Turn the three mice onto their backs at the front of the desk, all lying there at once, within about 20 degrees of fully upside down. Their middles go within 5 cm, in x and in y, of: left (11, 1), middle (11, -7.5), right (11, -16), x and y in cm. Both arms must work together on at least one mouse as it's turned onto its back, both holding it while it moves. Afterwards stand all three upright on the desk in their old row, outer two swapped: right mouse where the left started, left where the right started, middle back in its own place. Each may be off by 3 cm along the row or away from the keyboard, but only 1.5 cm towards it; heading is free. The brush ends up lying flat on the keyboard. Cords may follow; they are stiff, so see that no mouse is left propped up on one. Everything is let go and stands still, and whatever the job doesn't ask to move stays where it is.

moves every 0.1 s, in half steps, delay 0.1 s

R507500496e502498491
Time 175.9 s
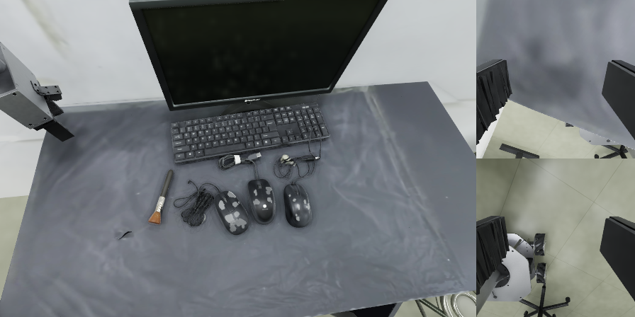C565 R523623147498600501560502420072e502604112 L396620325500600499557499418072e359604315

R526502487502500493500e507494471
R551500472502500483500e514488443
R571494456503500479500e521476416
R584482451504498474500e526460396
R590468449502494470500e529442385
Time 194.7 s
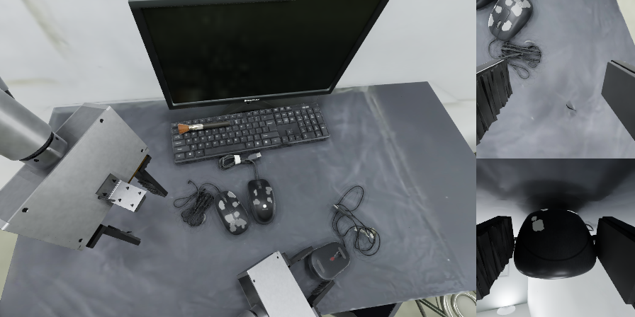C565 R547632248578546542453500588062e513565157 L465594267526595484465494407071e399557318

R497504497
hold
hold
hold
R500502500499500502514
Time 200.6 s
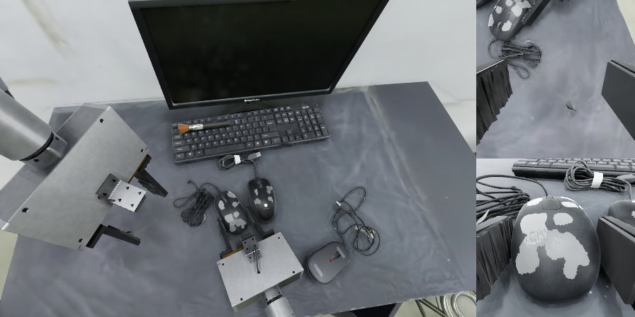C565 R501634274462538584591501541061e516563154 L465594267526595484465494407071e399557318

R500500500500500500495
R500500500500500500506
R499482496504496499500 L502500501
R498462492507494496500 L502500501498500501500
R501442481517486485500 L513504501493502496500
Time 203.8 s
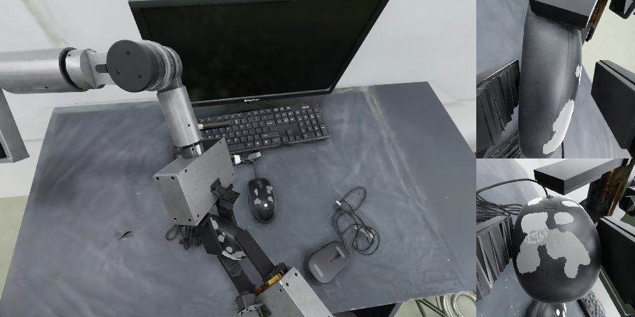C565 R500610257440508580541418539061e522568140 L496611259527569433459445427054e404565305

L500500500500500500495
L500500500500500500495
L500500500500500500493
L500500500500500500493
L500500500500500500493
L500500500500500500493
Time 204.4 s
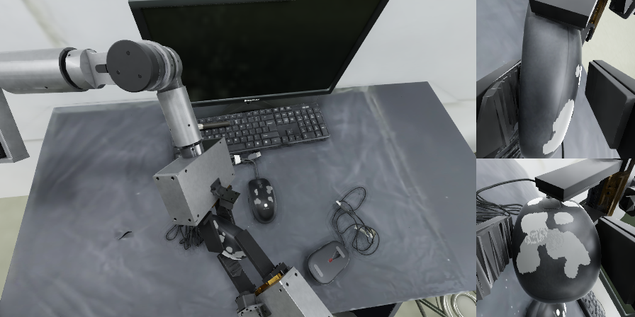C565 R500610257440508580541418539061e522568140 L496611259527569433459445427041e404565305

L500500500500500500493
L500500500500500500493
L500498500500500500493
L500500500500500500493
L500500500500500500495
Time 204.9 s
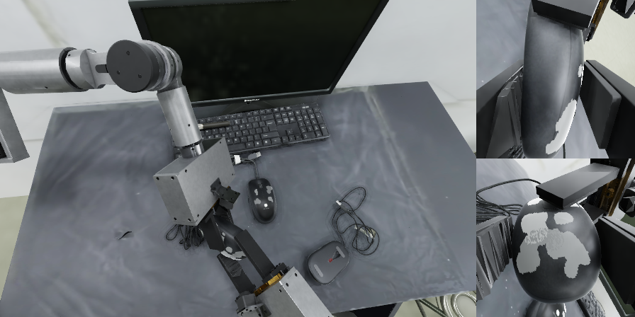C565 R500610257440508580541418539061e523568139 L496611259527569433459446427035e403566306

L500500500500500500495
R496494499512500482500 L496496501512500482506
R492488500524500465500 L494492500526500464500
R491482498531500453500 L486494504533502452500
R489480499537500445500 L485494504537502445500
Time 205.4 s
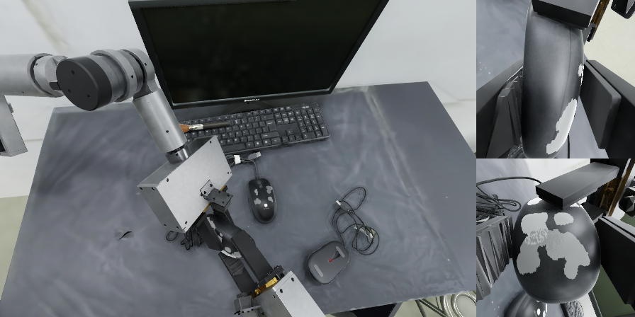C565 R499608258443509582520405524061e524567136 L495609260545571445449470419035e394574313

R487478497540500440500 L485494504542502439500
R485476498541500435500 L485492504545502434500
R485476498542500433500 L485490506542500433500
R485476498540500432500 L484492502540500433500
R487478497535500437500 L486494502537500438500
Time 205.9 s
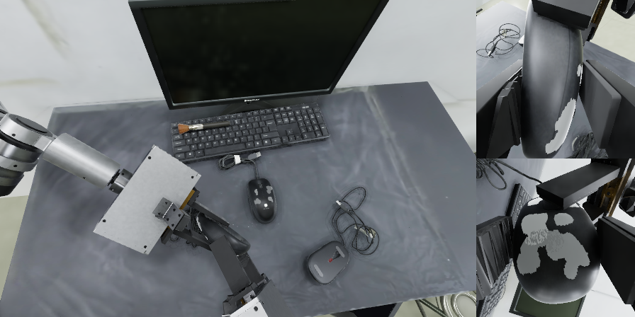C565 R496601258450510586457411485061e528565128 L493603261584545470451537421035e372592318

R487478497534498441500 L488496501537500443500
R489484499528498449500 L490498503530500451500
R491486498522498457500 L490502503522500459500
R494492500511500479500 L495502503513498478500
L499508502
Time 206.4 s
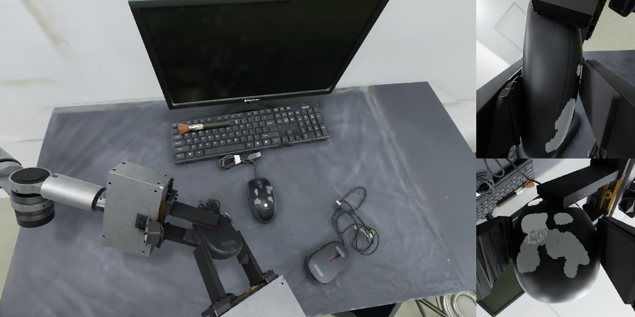C565 R494598257453512588425442468061e529565124 L491600261596513476474571434035e355608308

hold
hold
hold
hold
L500500500500500500537
L500500500500500500537
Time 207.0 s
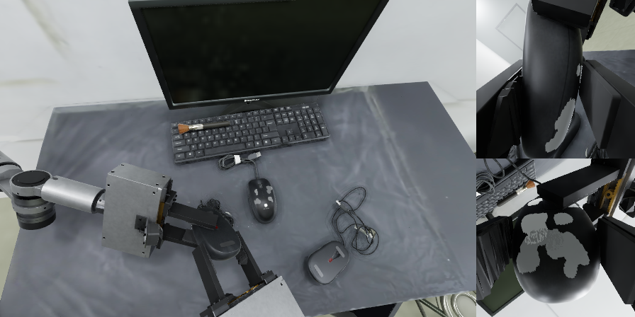C565 R493598257453512588425442468061e529565123 L491600261596512477475572435058e354609306

L500500500500500500513
hold
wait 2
L482494503501500510500
L465490507503500518500
R495502497505498488500 L457484501500500531500
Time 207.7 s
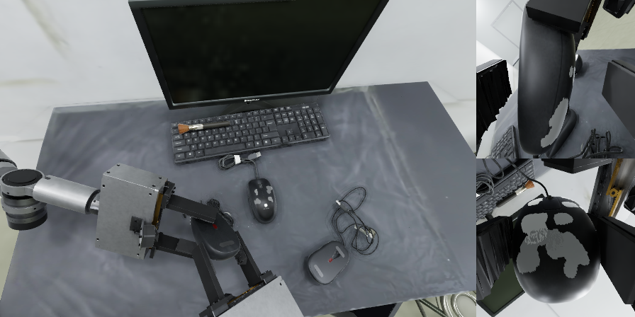C565 R493598257453512588425442468061e529565123 L488600261595519477470570435072e359604311

R488504495510496477500 L451480496493496545500
R480508489516494459500 L455468485488490555500
R473516484522492442500 L460466473482484565500
R481532482518490442500 L458466466482476565500
R495546481513490447500 L451474463482470565500
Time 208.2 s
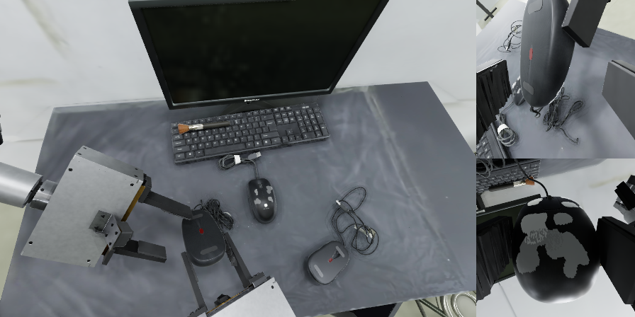C565 R488601254453517587412483456061e529564122 L474596258573567484450536421072e380586317

R511558480501492465500 L437490467484464558500
R528570482489496480500 L426506464487460551500e572474419
R531570484484498486500 L418524470490460548500e548494423
R533564485482500488500 L417530468491458544500
R528556482483500490500 L429528475495464535500
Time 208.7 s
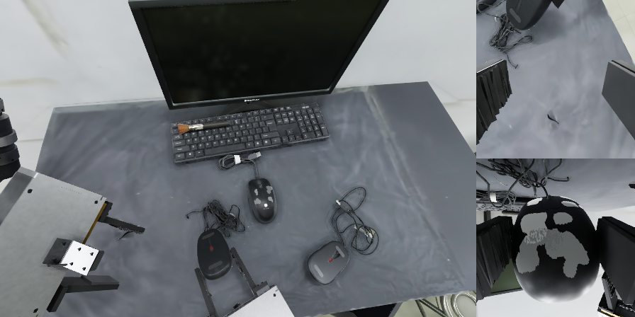C565 R494619249455535582412499452061e530562122 L453600251534594496477504403072e400578300

R524550481483500490500 L442522478496472526500
R520544480485500491500 L468512488497486513500
R516538481488500495500 L495502495
R514530484493500496500
R510528485495500495500
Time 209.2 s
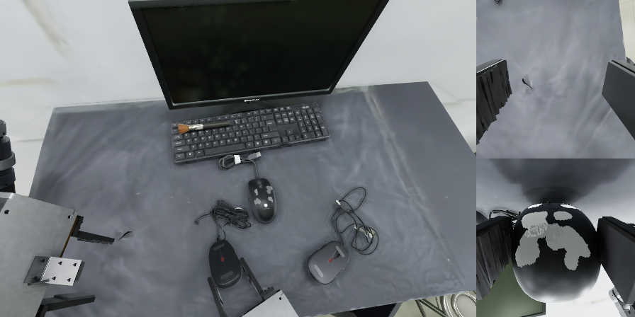C565 R499630245457547577413500452062e530558124 L446602248524597497489500401072e403579293

R507522488
R506516490
R503508495
hold
hold
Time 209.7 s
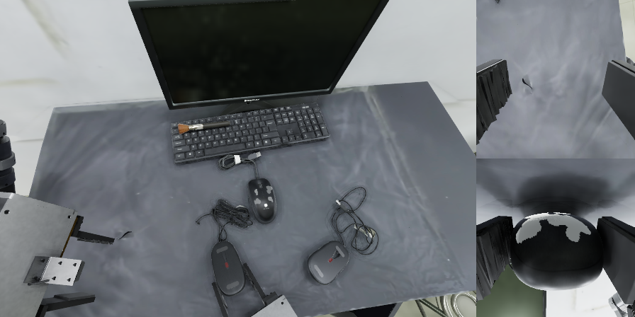C565 R500633243458549577412500452061e530559124 L446602248524597497489500401072e403579293

hold
R500500500498500501514
R500500500498500501511
hold
hold
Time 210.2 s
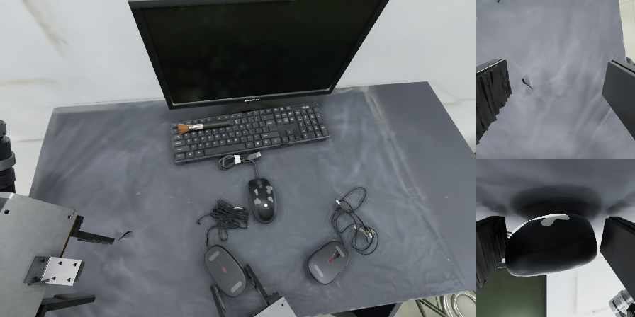C565 R500635242458550576412499452072e531559124 L446602248524597497489500401072e403579293

hold
hold
R505488488
R511474479
R518454473498506509500
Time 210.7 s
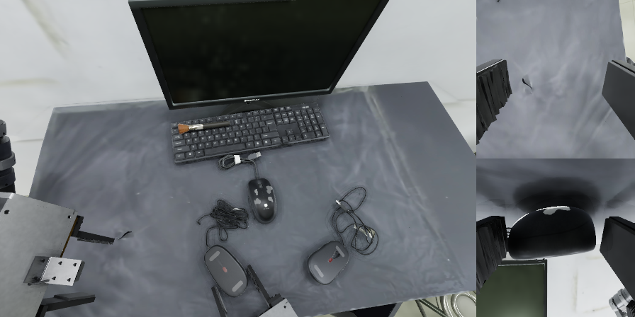C565 R502632240459550576412500452072e531556121 L446602248524597497489500401072e403579293

R520440468496510516500
R522434473492520531500
R522430482488528547500
R521438501481536563500
R522448519477544576500
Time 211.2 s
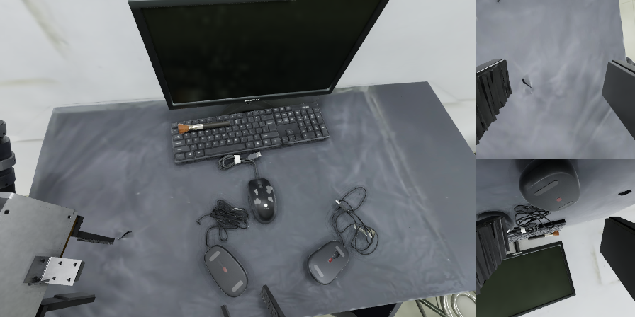C565 R507614235459542581412460475072e534548114 L446602248524597497489500401072e403579293

R518464537477546585500
R519476547476546589500
R517482547475544592500
R517484547475542592500
R515492550473540592500
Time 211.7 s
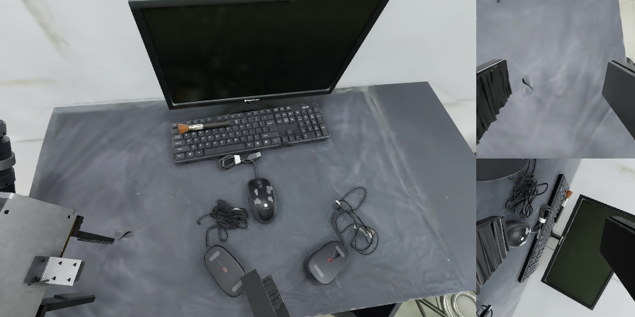C565 R512607247465529589476405522072e533546119 L446602248524597497489500401072e403579293

R515498550470538591500
R515510550466540590500
R517520549461540589500
R515526550463542586500
R515532550464544584500
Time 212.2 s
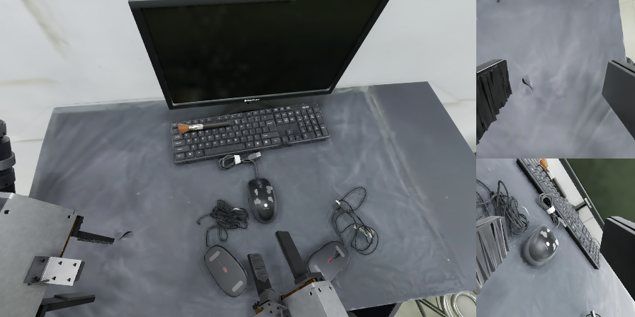C565 R518612260476534591568439541072e530543134 L446602248524597497489500401072e403579293

R512540544469542577500
R511542541472538567500
R507536533479532553500
R505536526486524539500
R502520514493512520500
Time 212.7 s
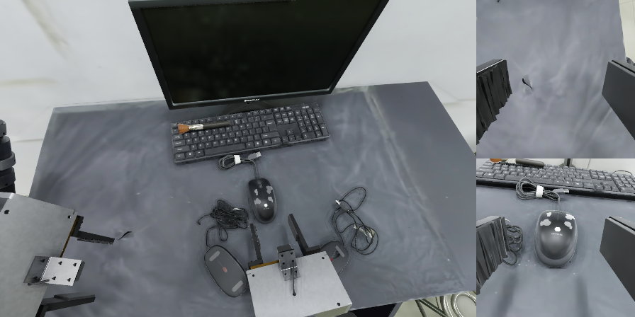C565 R521621270484543589598499518072e524540149 L446602248524597497489500401072e403579293

R499504504
hold
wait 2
R498512509
R498522517
R498532523
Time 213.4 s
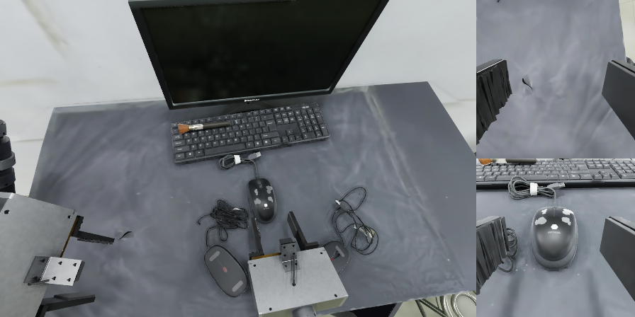C565 R521625272484544588599500517072e521543153 L446602248524597497489500401072e403579293

R495538528
R495534528
R495530528
R494524522
R494516518
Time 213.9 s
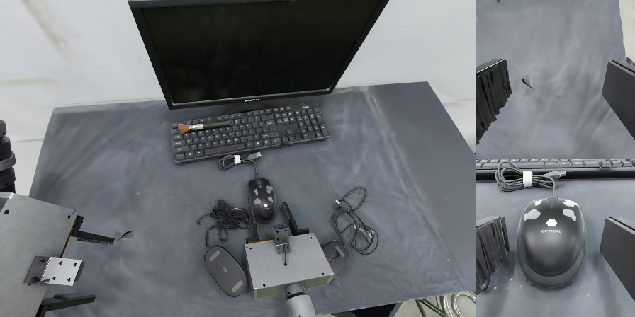C565 R521632279484544588599501517072e515551161 L446602248524597497489500401072e403579293

R494512516
R497508513
R498504507
hold
hold
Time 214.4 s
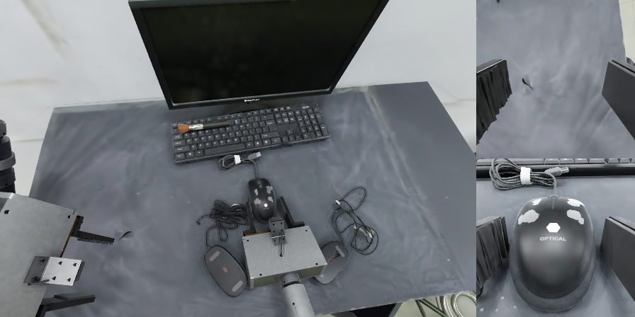C565 R520634282484544589599501517072e511554164 L446602248524597497489500401072e403579293

hold
hold
hold
R500500500500500500495
R500500500500500500495
R500500500500500500493
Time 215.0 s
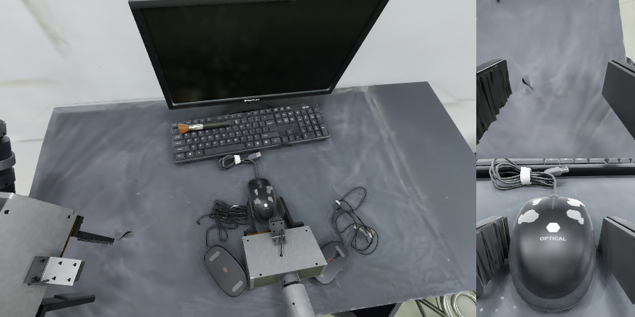C565 R520634282484544588599501517068e511554164 L446602248524597497489500401072e403579293

R499500498500500500493
R500500500500500500493
R502500499500500500493
R500500500500500500493
R500500500500500500495
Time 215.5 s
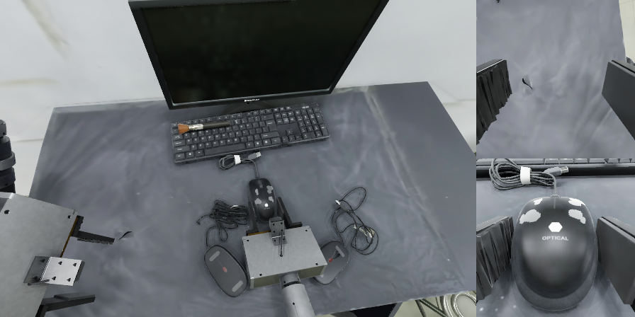C565 R520634282484544588599501517061e511554164 L446602248524597497489500401072e403579293

R500500500500500500506
R502480499501498498500
R502462499503498495500
R504436499510494489500
R510418497514490482500
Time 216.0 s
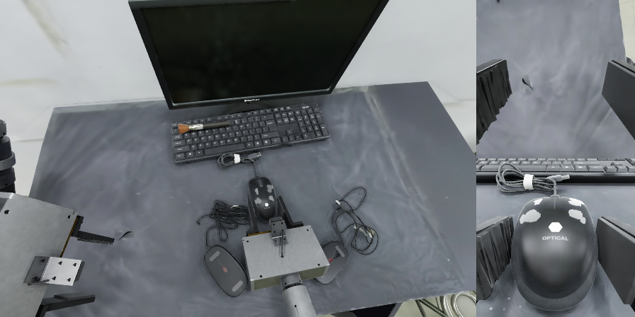C565 R519628281483542589598495521061e514550161 L446602248524597497489500401072e403579293

R512408497519488470500
R514400496523484461500
R516412492525480448500
R521422492528478435500
R522438490527476422500
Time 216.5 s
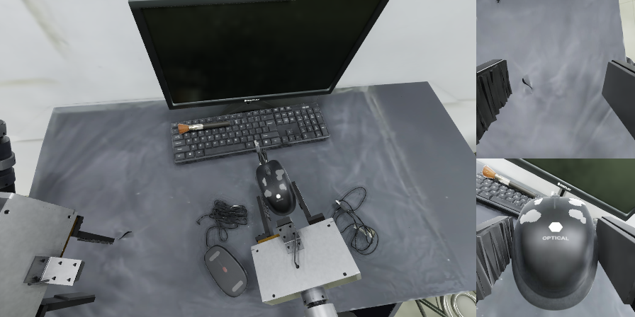C565 R523603280483529594580448530061e522542151 L446602248524597497489500401072e403579293

R522450490528474410500
R522458490528476404500
R522462490530478401500
R524474488527480400500
R524484489525482400500
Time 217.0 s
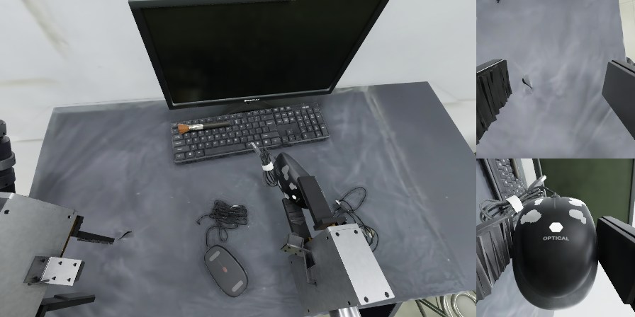C565 R529592278483519597493402518061e526545143 L446602248524597497489500401072e403579293

R524504489521482399500
R524518488519482400500
R522526488519482400500
R522532490518482398500
R513540486513484410500
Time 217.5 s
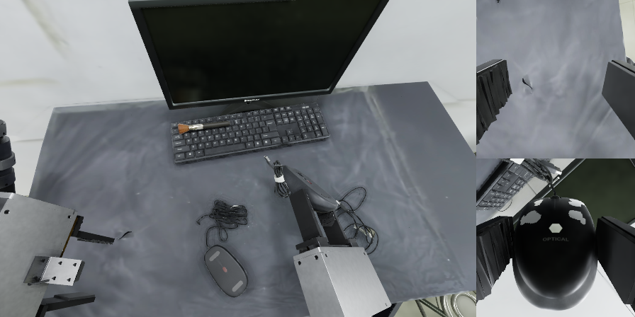C565 R534595275481517597411454491061e527552140 L446602248524597497489500401072e403579293

R505548480508488421500
R489552474502490446500
R477558469495492466500
R469564463489496482500
R461566461484500494500
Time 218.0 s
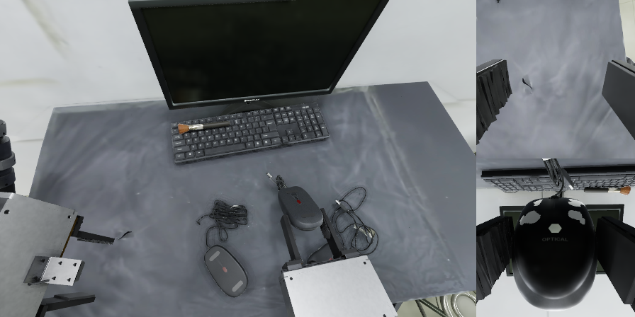C565 R531610268483525595402500482061e528556135 L446602248524597497489500401072e403579293

R461564463481498497500
R470558465481498497500
R481550468482500496500
R487546468482500496500
R492540469485500498500
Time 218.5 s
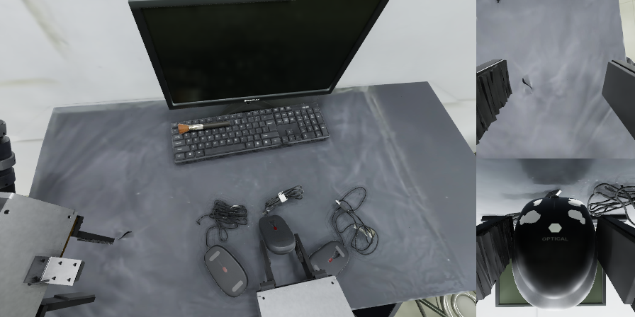C565 R524626257484543589402499482061e530552132 L446602248524597497489500401072e403579293

R495534472487500497500
R498530478491500498500
R501528481493500498500
R500524485
R499516490
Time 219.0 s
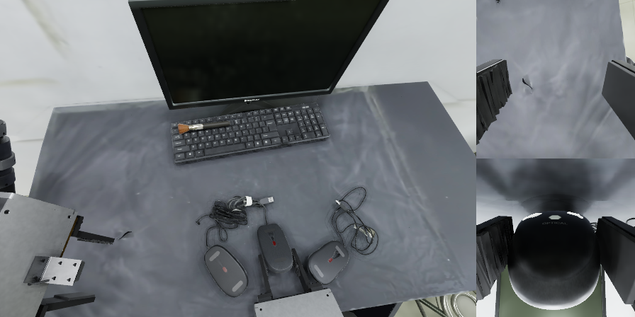C565 R525632253485549586401500483061e530549132 L446602248524597497489500401072e403579293

R500508494
R501504498
hold
hold
R499502498498498501514
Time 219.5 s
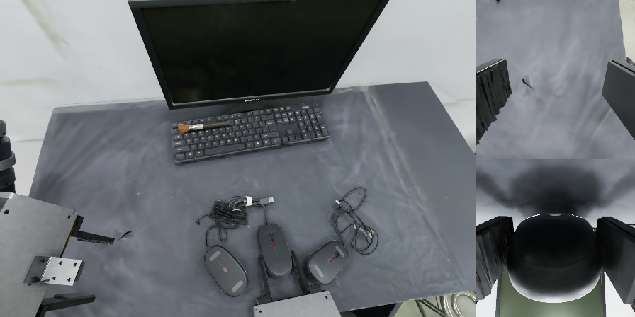C565 R525633252485549586401500483061e530550132 L446602248524597497489500401072e403579293

R498502499498498501511
hold
hold
hold
hold
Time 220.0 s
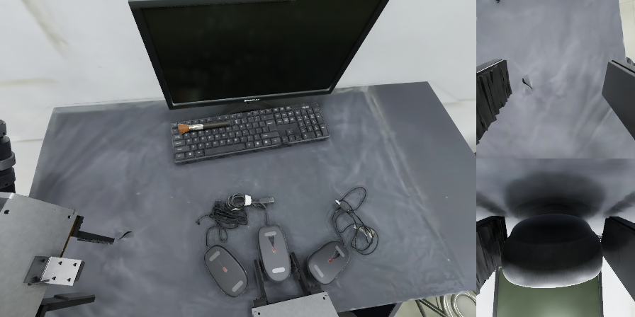C565 R524635251484551585402500482071e531549131 L446602248524597497489500401072e403579293

R503486489
R504474476
R506456469502504508500
R507444465504508515500
R510436466506518531500
R508430467506524546500
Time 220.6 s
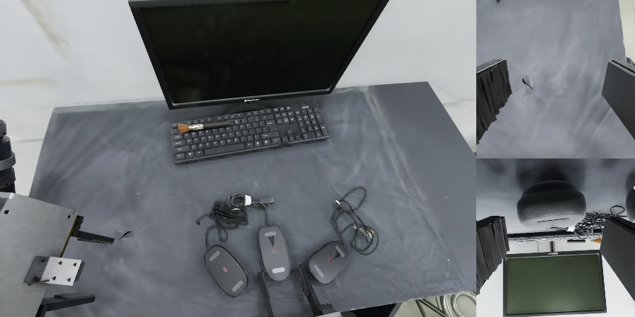C565 R525622243484546587402487489071e533544122 L446602248524597497489500401072e403579293

R508438475505528565500
R505446488505532579500
R504464493503534588500
R503478497500532593500
R504484499499530598500
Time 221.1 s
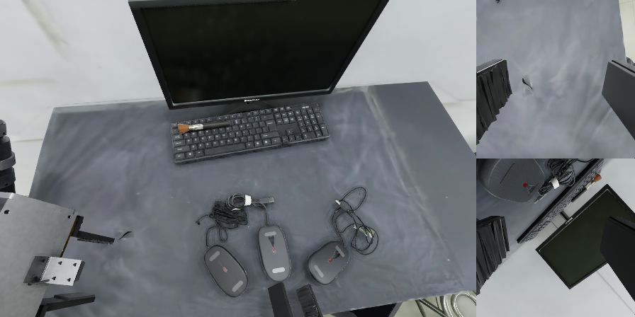C565 R525609240482530594441421514071e534543112 L446602248524597497489500401072e403579293

R500482500499526598500
R500492500493522597500
R500500500489520598500
R500510500484520597500
R500522500478520597500
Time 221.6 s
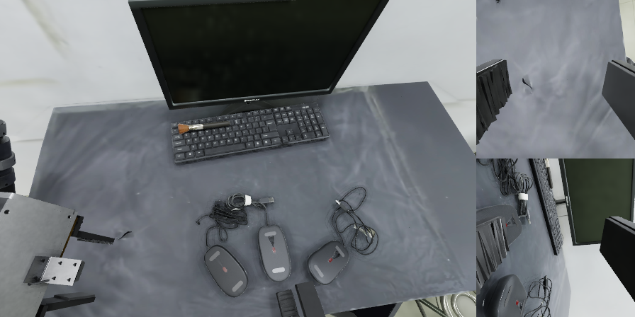C565 R526608240481520596537411526071e534545114 L446602248524597497489500401072e403579293

R500530500475520593500
R499532502475520592500
R499538502477522587500
R498544501477520578500
R498544501481516563500
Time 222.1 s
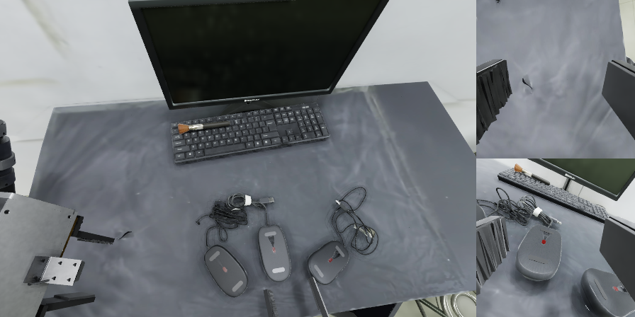C565 R526618240482526595595480524071e534544120 L446602248524597497489500401072e403579293

R498542501486514547500
R498522501494506522500
R498506501
hold
hold
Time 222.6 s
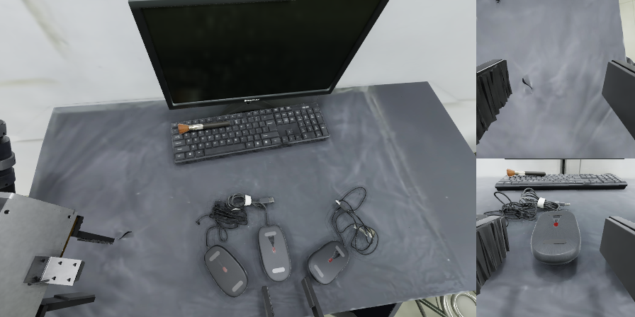C565 R526622240482528594598501519071e533547125 L446602248524597497489500401072e403579293

hold
R498512509
R496522518501500496500
R494530524500500494500
R496534530500502494500
R494532531
R493528527501500498500
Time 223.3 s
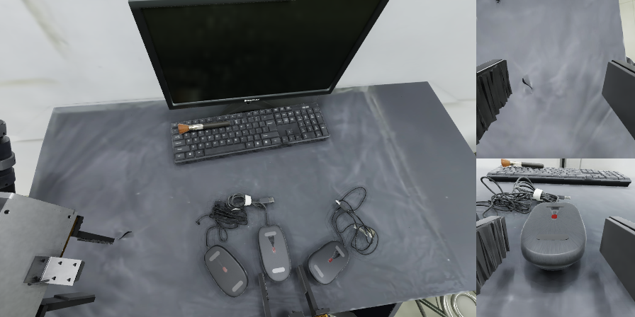C565 R525630247484528594598495518071e530552130 L446602248524597497489500401072e403579293

R494520522
R495516520
R496510516
R497508511
R498504507
